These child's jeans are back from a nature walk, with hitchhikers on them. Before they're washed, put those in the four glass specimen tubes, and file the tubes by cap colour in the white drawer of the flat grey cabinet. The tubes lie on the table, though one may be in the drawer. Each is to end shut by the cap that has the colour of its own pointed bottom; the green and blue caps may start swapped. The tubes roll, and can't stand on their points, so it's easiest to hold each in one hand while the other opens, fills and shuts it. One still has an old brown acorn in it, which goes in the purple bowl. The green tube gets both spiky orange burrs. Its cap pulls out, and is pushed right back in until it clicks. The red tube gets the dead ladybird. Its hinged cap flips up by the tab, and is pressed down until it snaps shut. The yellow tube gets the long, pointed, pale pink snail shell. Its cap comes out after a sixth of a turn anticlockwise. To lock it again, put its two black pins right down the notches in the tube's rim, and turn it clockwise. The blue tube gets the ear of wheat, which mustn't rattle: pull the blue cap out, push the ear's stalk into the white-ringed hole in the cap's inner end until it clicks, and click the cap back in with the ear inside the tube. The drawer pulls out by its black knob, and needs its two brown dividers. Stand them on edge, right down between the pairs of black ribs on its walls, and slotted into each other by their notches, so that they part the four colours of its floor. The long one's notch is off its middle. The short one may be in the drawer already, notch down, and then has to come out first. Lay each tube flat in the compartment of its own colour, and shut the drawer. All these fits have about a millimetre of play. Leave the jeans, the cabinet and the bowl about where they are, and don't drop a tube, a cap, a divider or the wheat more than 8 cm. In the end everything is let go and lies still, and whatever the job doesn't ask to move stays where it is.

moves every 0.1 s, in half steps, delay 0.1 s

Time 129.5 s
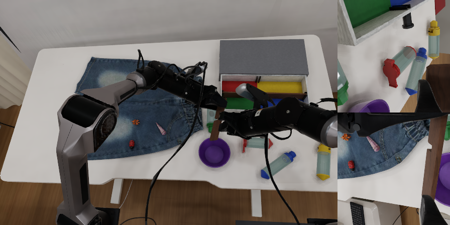C564 R517671313446582519580557483022 L517678335579558481555419479035

hold
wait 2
R490512503
R482522505
R480528507498502500500
R482530507
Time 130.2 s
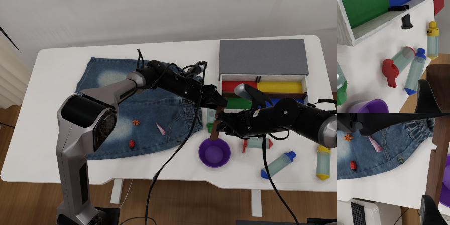C564 R515673313445581520580558483022 L517678335579558481555419480035

R486526507
R486522507498502500500
R488522507
R488520507498502500500
R488520507
